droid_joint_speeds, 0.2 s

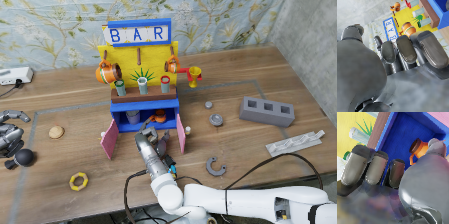R joints -30 -30 -81 -96 -151 -8 59, 540 -26 90, 79 -62 1, -59 -77 -25, 68, tips -63 -122 237, -62 -205 238, -22 -139 139, -2 -145 133, 13 -153 127. L joints 87 44 -31 -114 -56 -1 -38, 416 286 387, -7 -98 16, 96 -11 -27, 27, tips -52 152 217, -52 189 218, -21 150 135, -3 156 125, 14 163 110. Camera 108 26 793, 57 -12 -82, -20 -98 0

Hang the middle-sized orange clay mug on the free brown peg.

[-0.09, 0.22, 0.17, 0.26, -0.05, 0.06, -0.04, 0.26, 0.000, 0.000, 0.000, 0.000, 0.000, 0.000, 0.000, 0.000, 0.000, 0.000, 0.000, 0.000, 0.000, 0.000, 0.000, 0.02, -0.01, -0.05, -0.03, -0.04, 0.02, -0.02, 0.69, 0.000, 0.000, 0.000, 0.000, 0.000, 0.000, 0.000, 0.000, 0.000, 0.000, 0.000, 0.000, 0.000, 0.000, 0.000]
